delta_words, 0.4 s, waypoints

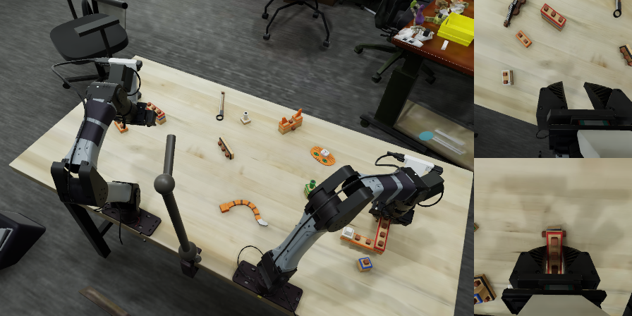R 471 1011 584, 10 96 26, 91 2 -41, 31. L -313 849 843, 6 87 50, 99 1 -14, 51. Camera 1064, 0 78 63, 100 0 0

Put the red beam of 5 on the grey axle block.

R up 5 tipright 1 close 31 L right 0 tipaway 0 close 1
